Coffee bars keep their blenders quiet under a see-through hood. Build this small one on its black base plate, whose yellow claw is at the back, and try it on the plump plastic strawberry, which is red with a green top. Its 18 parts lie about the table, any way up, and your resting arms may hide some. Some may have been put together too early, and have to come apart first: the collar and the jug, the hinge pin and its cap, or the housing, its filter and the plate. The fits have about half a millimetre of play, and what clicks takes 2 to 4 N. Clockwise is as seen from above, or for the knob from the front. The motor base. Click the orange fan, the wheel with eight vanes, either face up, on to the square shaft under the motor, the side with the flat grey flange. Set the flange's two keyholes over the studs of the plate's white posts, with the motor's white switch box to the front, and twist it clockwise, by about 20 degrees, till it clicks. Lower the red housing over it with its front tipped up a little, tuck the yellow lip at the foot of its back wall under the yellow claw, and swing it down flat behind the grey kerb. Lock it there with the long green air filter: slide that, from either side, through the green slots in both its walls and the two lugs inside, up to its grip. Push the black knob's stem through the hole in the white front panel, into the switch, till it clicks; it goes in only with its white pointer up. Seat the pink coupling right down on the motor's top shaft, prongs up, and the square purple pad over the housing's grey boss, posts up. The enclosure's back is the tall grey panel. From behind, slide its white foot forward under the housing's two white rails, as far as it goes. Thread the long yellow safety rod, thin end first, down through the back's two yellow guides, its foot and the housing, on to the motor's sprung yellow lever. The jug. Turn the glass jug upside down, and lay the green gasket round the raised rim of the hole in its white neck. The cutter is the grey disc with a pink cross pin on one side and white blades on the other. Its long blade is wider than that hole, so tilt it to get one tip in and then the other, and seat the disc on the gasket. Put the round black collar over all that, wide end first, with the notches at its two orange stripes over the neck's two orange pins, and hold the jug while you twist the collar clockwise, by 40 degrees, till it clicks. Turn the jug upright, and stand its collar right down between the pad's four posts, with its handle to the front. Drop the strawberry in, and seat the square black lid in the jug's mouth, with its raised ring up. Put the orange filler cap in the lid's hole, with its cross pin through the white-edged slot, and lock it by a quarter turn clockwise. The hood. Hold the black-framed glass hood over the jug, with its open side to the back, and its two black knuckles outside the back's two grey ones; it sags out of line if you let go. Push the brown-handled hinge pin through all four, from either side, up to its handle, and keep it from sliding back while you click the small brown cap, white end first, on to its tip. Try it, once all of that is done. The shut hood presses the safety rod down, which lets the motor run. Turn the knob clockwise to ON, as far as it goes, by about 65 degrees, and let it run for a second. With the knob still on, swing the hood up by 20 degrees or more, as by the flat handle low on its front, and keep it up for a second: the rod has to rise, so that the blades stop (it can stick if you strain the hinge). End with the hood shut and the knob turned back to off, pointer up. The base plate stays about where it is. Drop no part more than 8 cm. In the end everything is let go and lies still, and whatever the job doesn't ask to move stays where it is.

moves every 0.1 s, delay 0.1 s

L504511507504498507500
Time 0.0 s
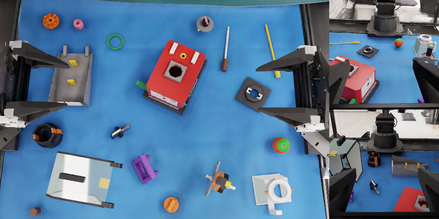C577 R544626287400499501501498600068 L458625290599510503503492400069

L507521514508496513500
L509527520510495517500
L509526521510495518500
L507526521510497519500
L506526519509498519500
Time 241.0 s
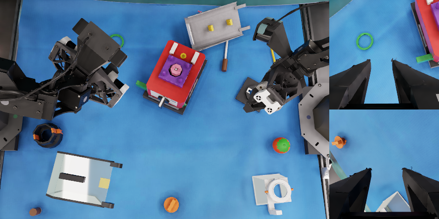C577 R549655286448581473559557558034 L472644310525574563577523441022

R485507519486519500500 L468501484487515507500
R486507520486519500500 L470502483487515506500
R487507521487519501500 L472503482488516505500
R488506522487519501500 L473504481488517503500
R490507524487519501500 L475504480489518502500
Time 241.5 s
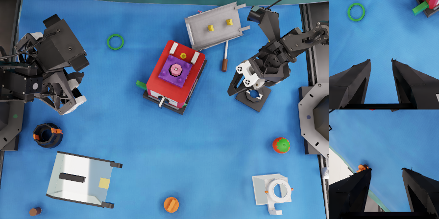C577 R541658295440575473571566526034 L457642303531586541556519419022

R491507525487519501500 L476504479489518501500
R492508527488520501500 L478504478490518500500
R493508528488520501500 L479504478491518499500
R495508529488520501500 L480503478491519498500
R497508530489520502500 L481503477491519497500
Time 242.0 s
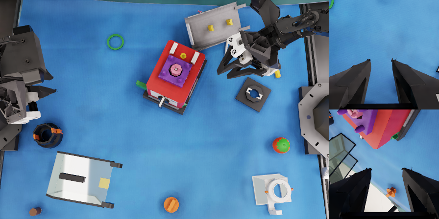C577 R537661308432570480573568491034 L445642294540590519526508404022

R499508531489520502500 L484503478492517496500
R501510531489520502500 L487503478493516496500
R503511531489520501500 L494503486495509497500
R504511532490520501500 L500503493497503499500
R506511532490520501500 L503504497
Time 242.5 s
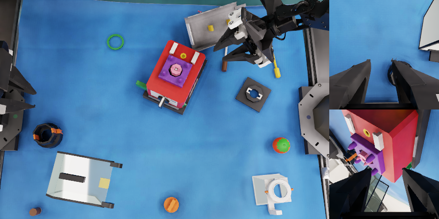C577 R536666323426567491564565458034 L437641287548588501502500400022

R507511532490520502500 L504503498
R509512532490521502500 L504503498
R511513531491520501500 L504503498
R508508520494513501500 L504503499
R508506515495511501500 L503503499
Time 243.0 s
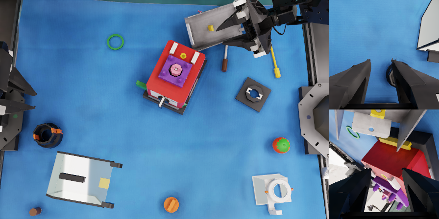C577 R539672338425566505546558433034 L437642286548588500502499400022

R508506514495510501500 L502501500
R509506514495510501500
R508505512496509501500
R506503509497508502500
R505502506497506501500
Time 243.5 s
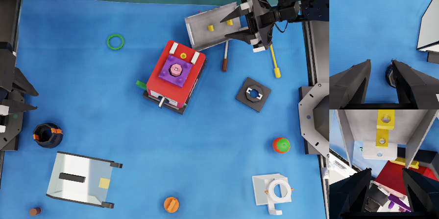C577 R542675345426566512535553423034 L438642286548588500503499400022

R505502504498504501500
R505501504498504501500
R505501504498504501500
R505501504498504501500
R504500502499503501500
